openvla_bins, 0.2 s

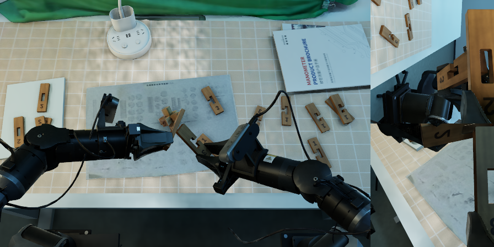R 43 62 679, -78 -16 61, 52 -69 50, 24. L -42 33 644, 94 -3 34, 30 -38 -88, 24. Camera 855, 0 -38 -92

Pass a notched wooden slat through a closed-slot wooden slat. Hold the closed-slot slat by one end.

125 127 128 128 128 128 0 128 128 128 128 128 128 0
